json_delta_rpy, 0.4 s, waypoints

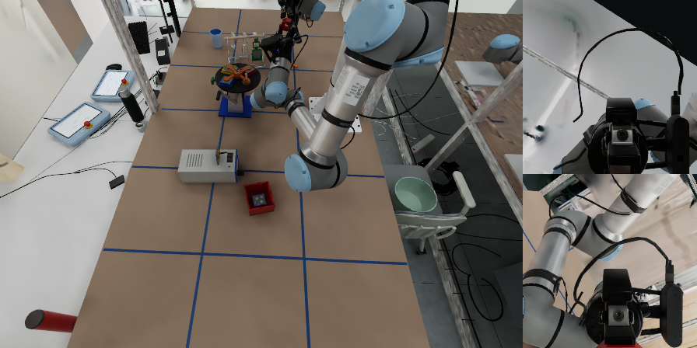R 302 40 511, 13 94 -30, 50 20 84, 64. L 302 52 507, -12 -94 31, -86 26 45, 46. Camera 377 1107 1048, 1 -55 -83, -100 -3 1

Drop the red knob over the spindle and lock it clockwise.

{"right": {"position": {"x": -0.7, "y": 1.0, "z": 0.0}, "rotation": {"roll": 0.0, "pitch": 0.5, "yaw": 0.2}, "grip": 0.27}, "left": {"position": {"x": 0.1, "y": -0.1, "z": 0.0}, "grip": 0.07}}
